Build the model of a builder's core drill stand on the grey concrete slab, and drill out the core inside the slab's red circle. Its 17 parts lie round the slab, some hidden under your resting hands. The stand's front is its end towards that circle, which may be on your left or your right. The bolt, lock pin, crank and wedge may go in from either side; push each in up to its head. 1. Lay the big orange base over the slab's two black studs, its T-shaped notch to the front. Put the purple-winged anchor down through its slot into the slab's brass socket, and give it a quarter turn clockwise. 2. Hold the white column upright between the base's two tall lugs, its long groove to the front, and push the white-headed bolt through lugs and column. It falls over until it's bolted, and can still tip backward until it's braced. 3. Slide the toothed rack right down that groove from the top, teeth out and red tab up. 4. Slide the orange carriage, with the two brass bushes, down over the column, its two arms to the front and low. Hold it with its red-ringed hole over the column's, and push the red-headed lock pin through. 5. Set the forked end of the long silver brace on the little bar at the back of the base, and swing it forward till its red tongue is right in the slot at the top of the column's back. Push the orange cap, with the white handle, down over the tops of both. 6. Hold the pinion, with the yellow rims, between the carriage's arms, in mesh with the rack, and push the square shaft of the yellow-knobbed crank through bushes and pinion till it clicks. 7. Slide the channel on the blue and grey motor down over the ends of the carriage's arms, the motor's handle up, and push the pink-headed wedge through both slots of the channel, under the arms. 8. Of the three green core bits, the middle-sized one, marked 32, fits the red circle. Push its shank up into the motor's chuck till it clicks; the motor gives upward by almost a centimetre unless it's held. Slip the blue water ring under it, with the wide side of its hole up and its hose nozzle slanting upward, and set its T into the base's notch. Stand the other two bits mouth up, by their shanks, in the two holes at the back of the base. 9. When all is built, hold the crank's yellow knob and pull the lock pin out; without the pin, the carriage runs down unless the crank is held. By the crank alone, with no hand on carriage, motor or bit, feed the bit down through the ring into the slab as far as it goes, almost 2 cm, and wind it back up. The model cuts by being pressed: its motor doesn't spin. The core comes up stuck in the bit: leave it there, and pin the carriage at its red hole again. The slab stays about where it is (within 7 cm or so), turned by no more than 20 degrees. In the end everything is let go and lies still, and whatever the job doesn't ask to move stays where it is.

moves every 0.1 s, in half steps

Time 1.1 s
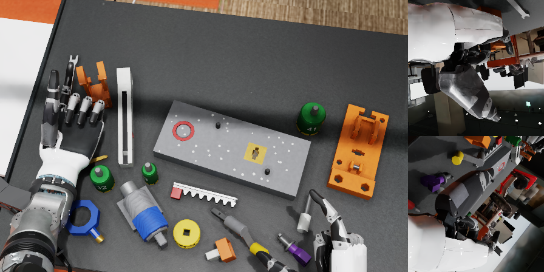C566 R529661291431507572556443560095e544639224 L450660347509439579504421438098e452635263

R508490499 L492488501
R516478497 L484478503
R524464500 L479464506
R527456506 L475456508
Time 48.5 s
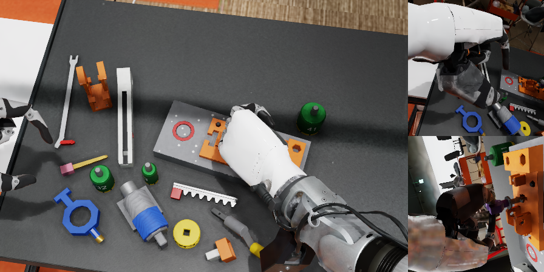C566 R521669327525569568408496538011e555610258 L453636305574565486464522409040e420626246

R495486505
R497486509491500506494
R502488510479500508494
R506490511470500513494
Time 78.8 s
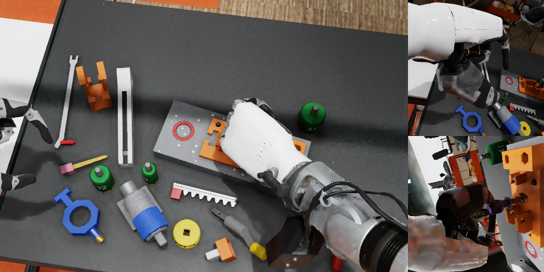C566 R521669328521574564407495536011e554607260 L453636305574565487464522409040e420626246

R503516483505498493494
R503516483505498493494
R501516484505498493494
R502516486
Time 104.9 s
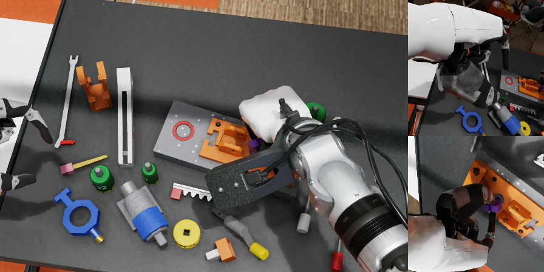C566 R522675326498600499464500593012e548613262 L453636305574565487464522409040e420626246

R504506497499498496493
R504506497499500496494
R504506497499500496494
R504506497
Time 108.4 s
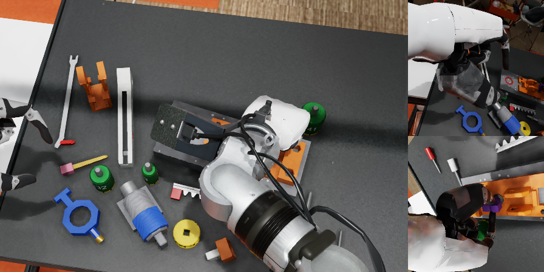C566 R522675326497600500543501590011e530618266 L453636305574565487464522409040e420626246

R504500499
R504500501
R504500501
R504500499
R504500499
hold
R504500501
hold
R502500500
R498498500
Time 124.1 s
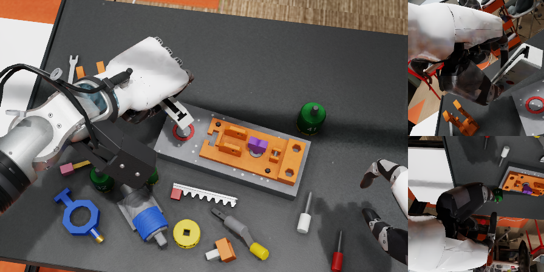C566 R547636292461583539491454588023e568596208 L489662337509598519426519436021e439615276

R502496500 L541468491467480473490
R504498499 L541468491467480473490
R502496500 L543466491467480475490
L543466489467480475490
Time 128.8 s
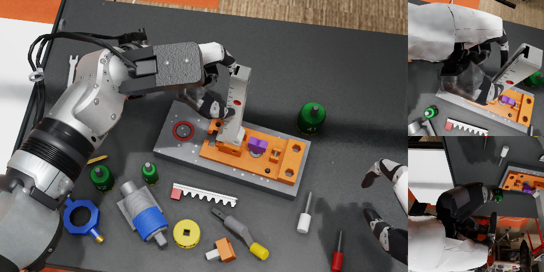C566 R547636292461583540493454589023e568596207 L512654332563571469469486406021e457614280

L499504494508500499490
L499504492510500496490
L497504492512500496490
L497504492512500496490
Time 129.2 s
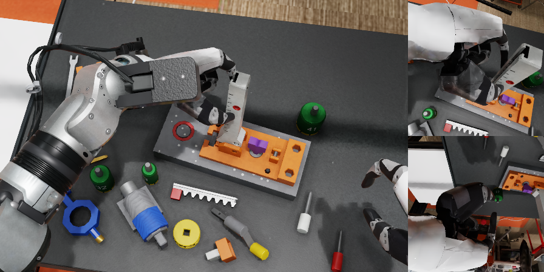C566 R547636292461583540493454589023e568596207 L512654330564571473468492405021e453617278

L497504496508498499490
hold
hold
L496502501
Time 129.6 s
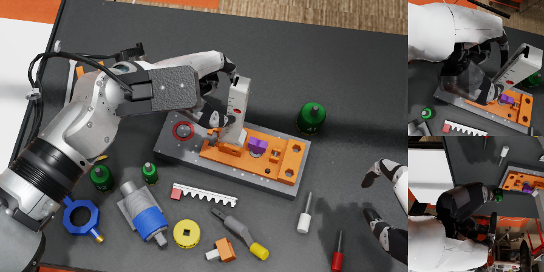C566 R547636292461583540493454589023e568596207 L512654329565572474468495405021e452619278

L496504501
hold
hold
hold
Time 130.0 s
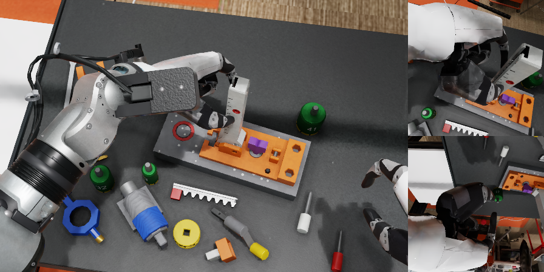C566 R547636292461583540493454589023e568596207 L512655330565572475469495405021e451619277

hold
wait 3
L498502498504500499490
L493506495506500499490
L495510495
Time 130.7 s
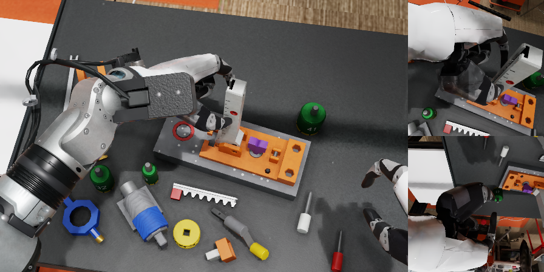C566 R547636292461583540493454589023e568596207 L511655329565572477470497405021e450620277

L499512496
L502512498
L502510498
L502508498
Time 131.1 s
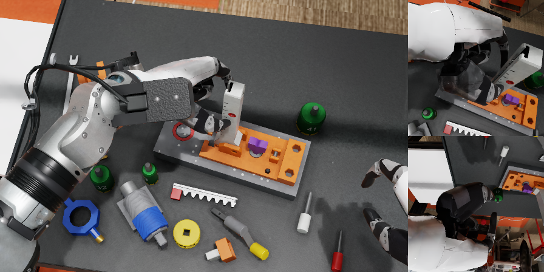C566 R547636292461583540493454589024e568596207 L511657329566572477470497405021e450621276

L502504498
L502504498
L502504498
L502504498
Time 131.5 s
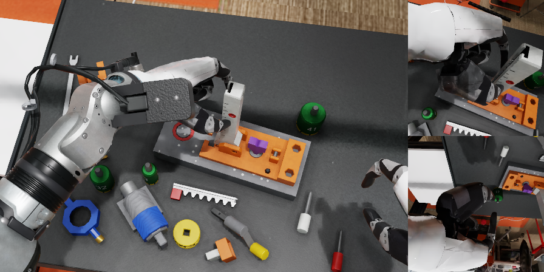C566 R547636292461583540493454589024e568596207 L511657329566572477470498405021e450621276

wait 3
L504500497
L504500497500500498490
hold
hold
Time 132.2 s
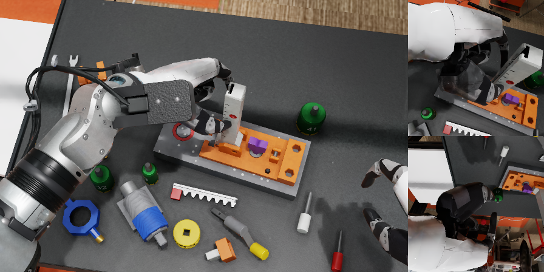C566 R547636292461583540493454589024e568596208 L511657329566572477469498405021e450621276

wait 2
R496514503506492487500
R490526504512482474500
R486544502514476463510
R485556496512474462510
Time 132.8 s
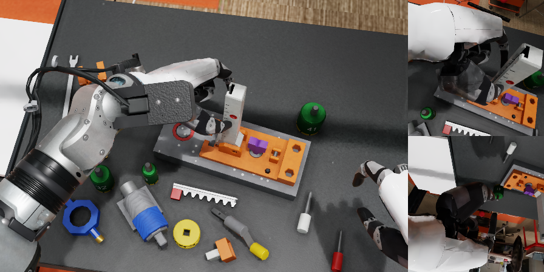C566 R546639293469585543478450584027e569597210 L511657329566572477469498405021e450621276

R485562492512474462507
R489566492512474460500
R488568490512474460500
R490568489512474460500
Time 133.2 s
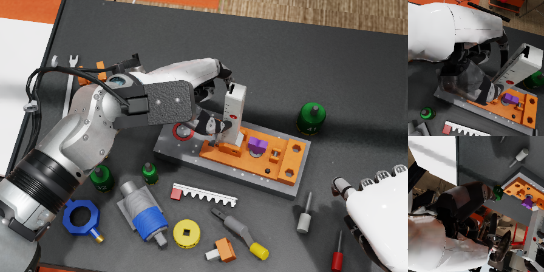C566 R543648293481587546455450574029e569601213 L511657329566572477469498405021e450621276

R490568489510474462500
R489564492512472462500
R489564492512472462500
R488564490512472460500
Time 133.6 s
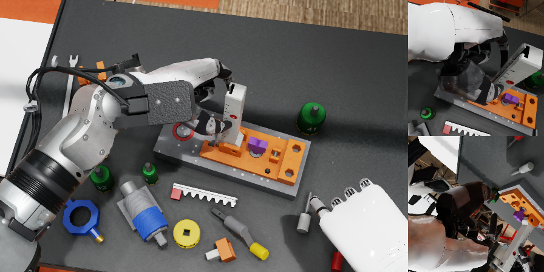C566 R541658293493585552434457562029e568607214 L511657329566572477469498405021e450621276

R489564492512470460500
R489562492514470461500
R489564494514468461500
R489566494514468461500
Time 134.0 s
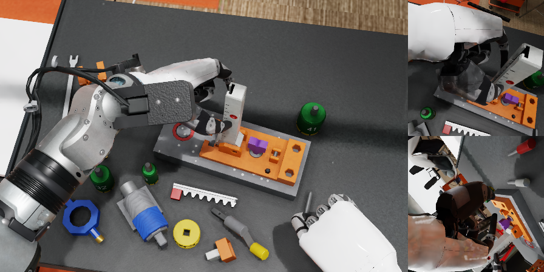C566 R540668293502581559417468546029e567613216 L511657329566572477469498405021e450621276

R489546496508478472500
R491542495505482479500
R492536499504486485500
R492538503506486485500
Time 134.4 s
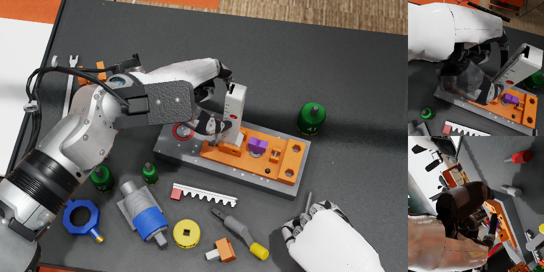C566 R539675293506578562410477537029e565618218 L511657329566572477469498405021e450621276

R494534499504488487500
R494522499503490491500
R494518499501492494500
R492514503500494498500
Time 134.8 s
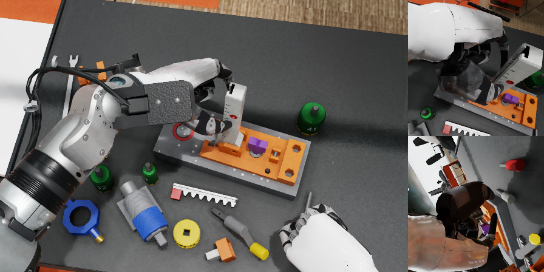C566 R539678294508577564408481534029e564620220 L511657329566572477469498405021e450621276

R492516503e501500520
R492518503e502500522
R494520499500496500500
R494516499
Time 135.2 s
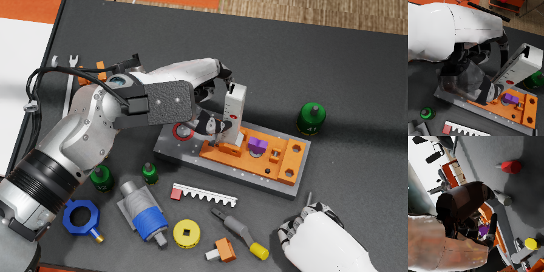C566 R539681295507576564408481533029e564621223 L511657329566572477469498405021e450621276

R493508497
R493502497
R491500497
R491500497
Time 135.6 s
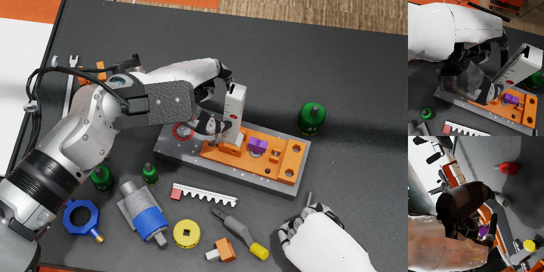C566 R539682295507576564408481533029e564621223 L511657329566572477469498405021e450621276

R491502497
R494500499
R496498501
hold
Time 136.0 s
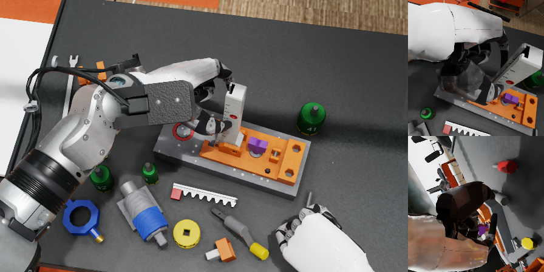C566 R539682295506576564407481532029e564621223 L511657329566572477469498405021e450621276

hold
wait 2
R501512504500500498500
R501524508498502498500
R504530510
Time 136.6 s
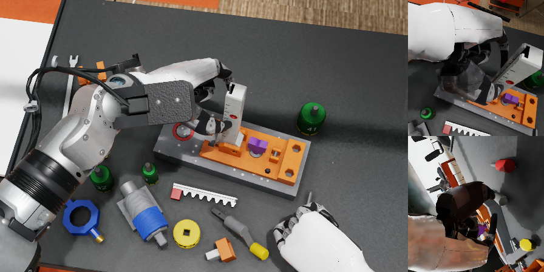C566 R538683296507576564407481532029e563622224 L511657329566572477469498405021e450621276

R505530507
R505522503
R504518501e499500516
R502510500e502496512
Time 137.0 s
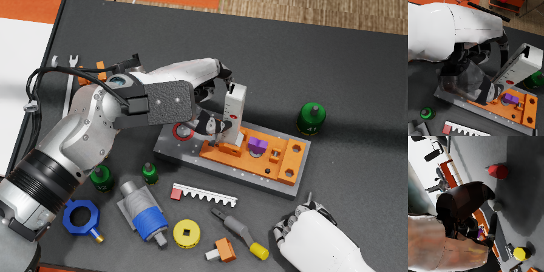C566 R539686297507576564407482532029e562624227 L511657329566572477469498405021e450621276

R502508498
R502508498498502502485
R502510502500502500485
R502508502500502500474
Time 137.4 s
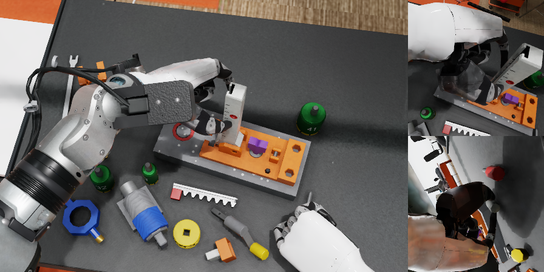C566 R539687297507576564407482532019e562624228 L511657329566572477469498405021e450621276

R502504502500502500480
R502502500498500500489
R500502500498500500489
R500504500498500500489
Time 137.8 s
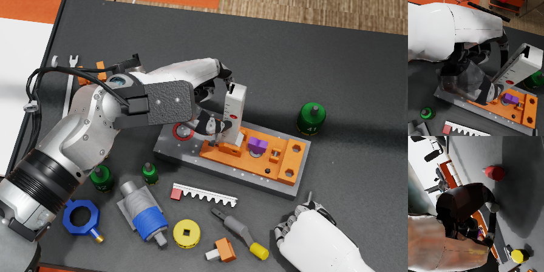C566 R539688298507576564407482532016e562624228 L511657329566572477469498405021e450621276

R502486500
R502468498
R496452499
R492446503
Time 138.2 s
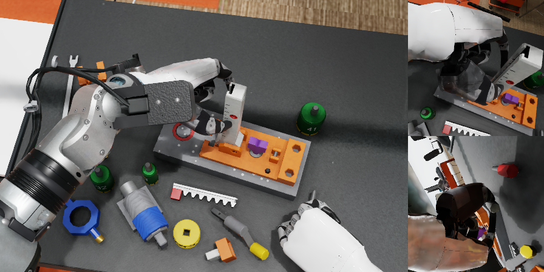C566 R539683297508577564406484531016e564621227 L511657329566572477469498405021e450621276

R494464503
R494482503
R498496502
R502498502
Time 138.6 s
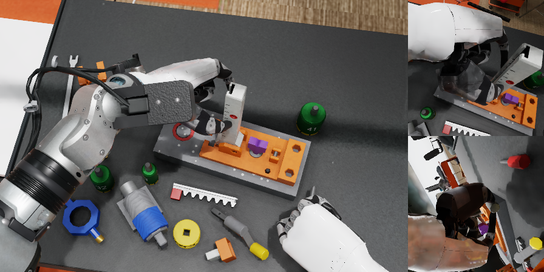C566 R539680297507577564407483531016e565618226 L511657329566572477469498405021e450621276

R502498502
R502498502
hold
hold
hold
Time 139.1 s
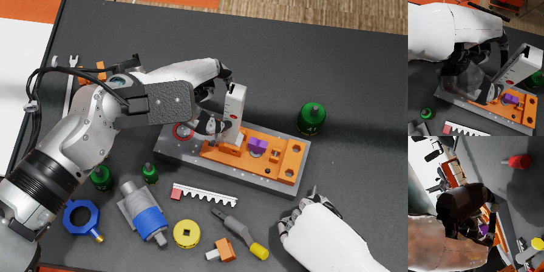C566 R539679297507577564407482532016e565618226 L511657329566572477469498405021e450621276

hold
R484478511504500487490
R467456522510498472490
R441456522508494462490
R426468520503492459490
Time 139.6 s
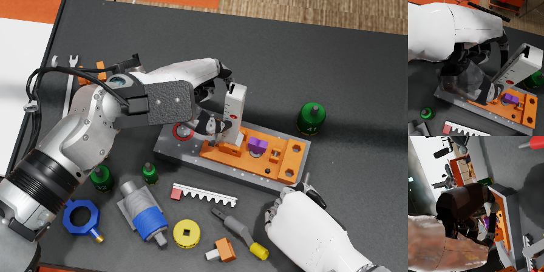C566 R533674301519573566405495532016e566617228 L511657329566572477469498405021e450621276

R417492512495494456490
R416506508491494455490e474520573
R419516503487496456490e459526586
R429524498484498454490
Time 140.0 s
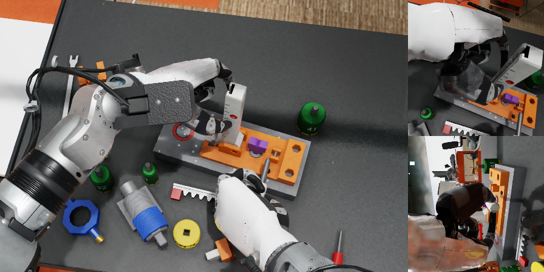C566 R518673304535569564407520529016e561621240 L511657329566572477469498405021e450621276

R456524489487500470490
R466522493489502469490
R472516501493504469490
R460512505493500473490e444506556
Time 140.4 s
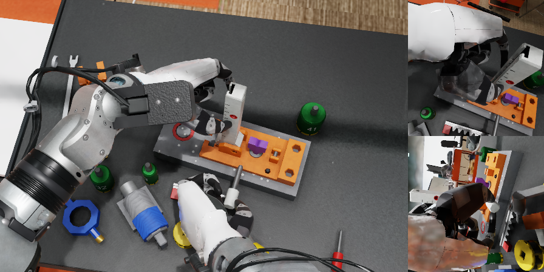C566 R509676304546566559411537528016e551625249 L511657329566572477469498405021e450621276

R475512506494500475490e453496548
R483512507496502476490
R483512507497502482490
R485506507498500486490
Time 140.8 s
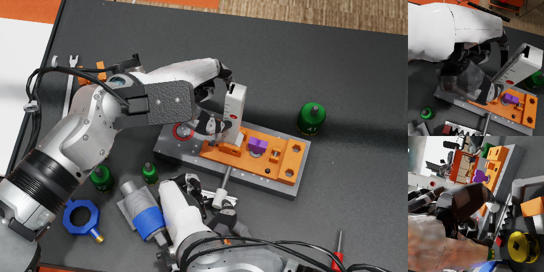C566 R506678304554563556416548527016e544625255 L511657329566572477469498405021e450621276

R494500513501500492490
R501498518501498494490
R499496520
R498494523
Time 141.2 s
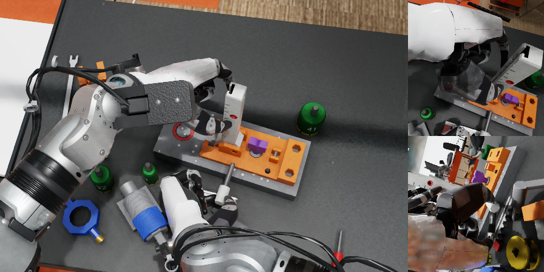C566 R507679306557561555419551528016e543625257 L511657329566572477469498405021e450621276

R495494519
R494492515e494488513
R494490511e496488513
R491492508
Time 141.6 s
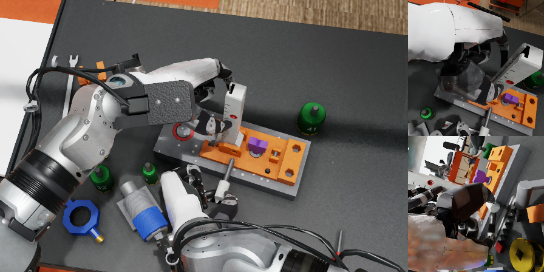C566 R507679307557561555419551527016e542624258 L511657329566572477469498405021e450621276

R493494505
R493492507
R495494507
R497496505
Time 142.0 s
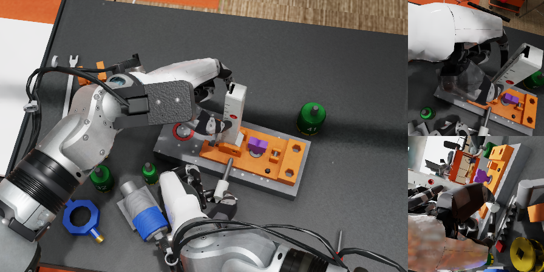C566 R507679308557561555418551527016e542623259 L511657329566572477469498405021e450621276

R498498502
hold
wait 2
R503496506504502499490 L502500500
R510494509506504499490 L504500499
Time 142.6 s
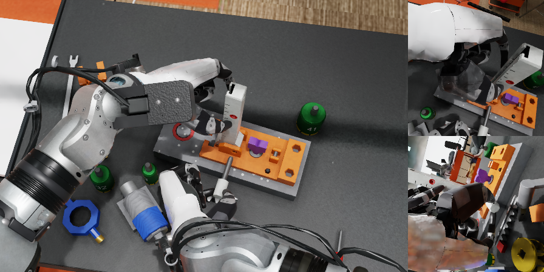C566 R507678308556560556418551528015e542623259 L511657329566572477469498405021e450621276

R509494507
R503498504
R503502504
R505502507
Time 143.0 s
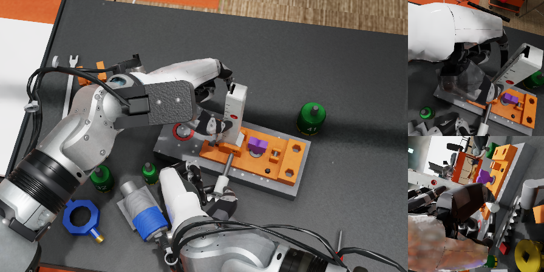C566 R507678309557560557419550529015e542623259 L511657329566572477469498405021e450622276

R506500509
R504498512
R504500512
R506500509
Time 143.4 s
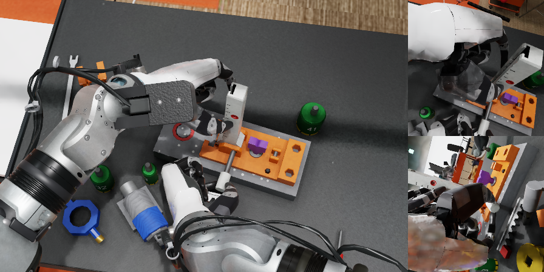C566 R508678311557559557419551529015e542623259 L512657329566572477469498405021e450622276

R503500506
hold
hold
hold
hold
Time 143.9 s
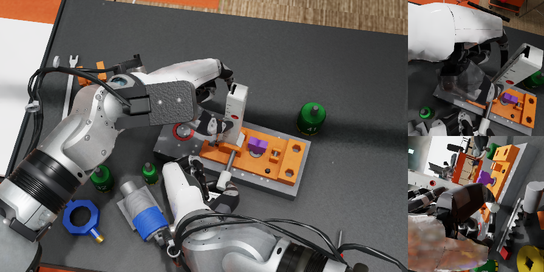C566 R508678311557559557419551529015e542623259 L512657329566572477469498405021e450622276

hold
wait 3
R503498504
R506498509
R506498513
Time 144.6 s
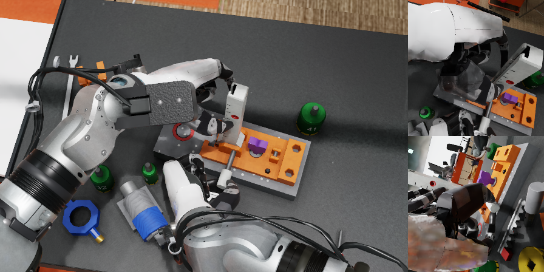C566 R508678312557560556419551529015e542622260 L512657329566572477469498405021e450622276

R507498517
R506500511
R505500505
hold
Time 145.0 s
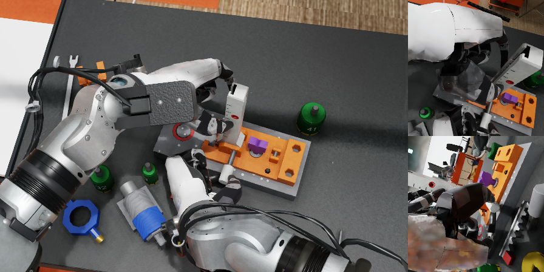C566 R509678314557560556419551529015e542622260 L512657329566572477469498405021e450622276

hold
R503498508
R506498513
R509498517
R507498517
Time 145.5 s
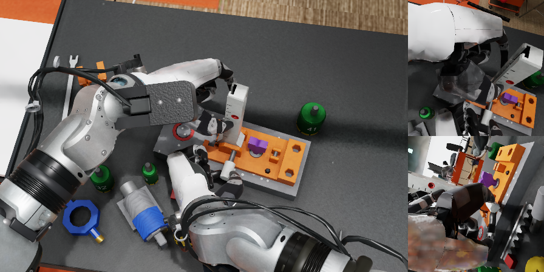C566 R510678315557560556419550529015e541621261 L512657329566572477469498405021e450622276

R507498517
R507498517
R507498517
R507498517
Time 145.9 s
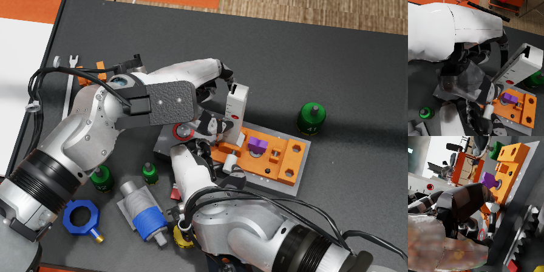C566 R511678318557560556419550529015e541620262 L512657329566572477469498405021e450622276

R509498517
R509498517
R506498511
R505498507
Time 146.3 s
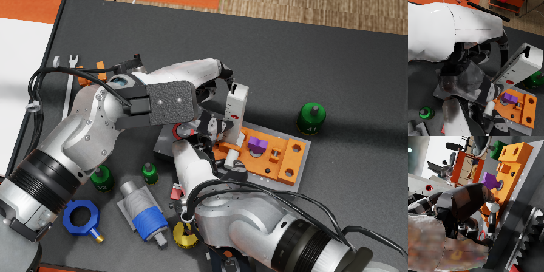C566 R511678320557560556419551528015e540620262 L512657329566572477469498405021e450622276

R505498507
R505498507
R505498507
R505498505
R505498505
R503498508
R505498507
R505498507
R505498505
R505498505
R503498506
R505498507
R503500504500502500490
R500502498500500500490
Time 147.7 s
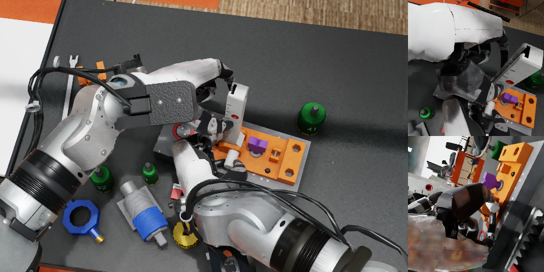C566 R511678320557560556419551528015e540620262 L512657329566572477469498405021e450622276

R500502500500500500514
R500500500500500500511
R500502500500500500507
hold
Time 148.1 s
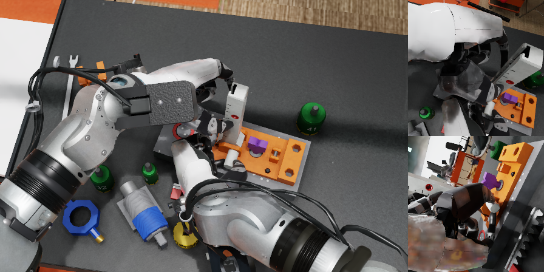C566 R511678320557560556419551528016e540620262 L512657329566572477469498405021e450622276

hold
hold
R500498498500500500515
R497496496500500500515
R488488488500500500510
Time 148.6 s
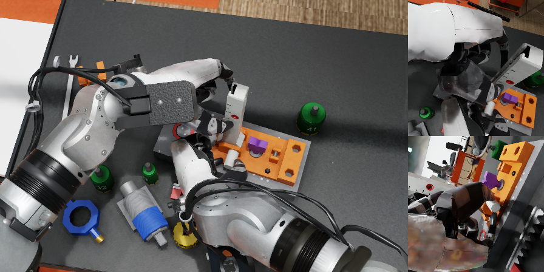C566 R510677319557560556419551528025e540620262 L512657329566572477469498405021e450621276

R481480481500500498505
R476476476
R475474474
R481482481
